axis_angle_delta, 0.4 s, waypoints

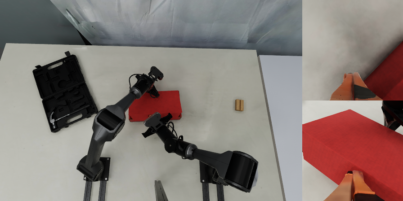R 244 26 116, 63 44 -64, 61 -79 6, 0. L 424 41 53, 15 -7 -99, -69 -72 -5, 0. Camera 60 22 971, 31 0 -95, 2 -100 0

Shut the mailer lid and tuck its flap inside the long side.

right position: 1.7 -0.8 0.5; rotation: 0.05 -0.42 -0.90 3.4
left position: -1.3 -0.2 -0.9; rotation: 0.36 0.92 -0.17 2.6
